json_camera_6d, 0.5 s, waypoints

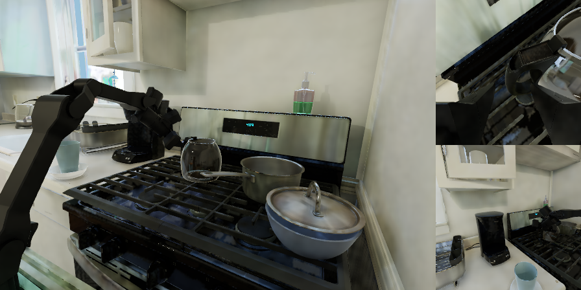R -153 -13 843, 56 52 64, 43 48 -76, 50. Camera 319, 4 -98 -21
{"arm": {"position": [-0.153, -0.013, 0.843], "rotation": [0.705, -0.707, -0.050, 0.428, 0.482, -0.765], "gripper": 0.050}}

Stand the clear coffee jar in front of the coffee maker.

{"arm": {"position": [-0.132, 0.011, 0.873], "rotation": [0.754, -0.655, -0.052, 0.352, 0.469, -0.810], "gripper": 0.041}}
